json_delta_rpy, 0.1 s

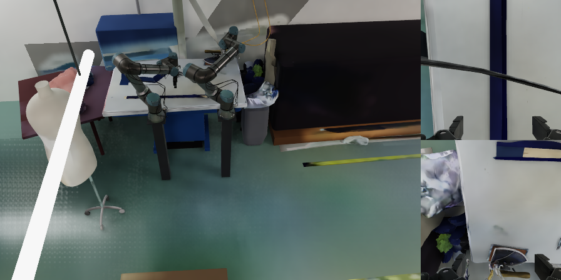R 379 -368 413, 48 3 -88, -1 100 2, 88. L 286 135 140, 0 0 -100, 100 -4 0, 88. Camera -2348 -106 2011, 71 -2 -70, -4 -100 -2

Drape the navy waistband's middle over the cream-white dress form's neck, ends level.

{"left": {"position": {"x": -1.6, "y": -0.7, "z": -22.7}}}
